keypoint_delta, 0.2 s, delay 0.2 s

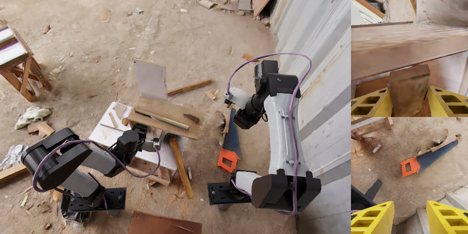R 235 622 386, -9 97 23, 62 -13 77, 35. L -134 798 436, 29 42 86, -14 91 -40, 37. Camera 1132, 0 85 53, 100 0 0

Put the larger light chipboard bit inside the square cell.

R500500500503499503497501497 L504508515505487505502511494
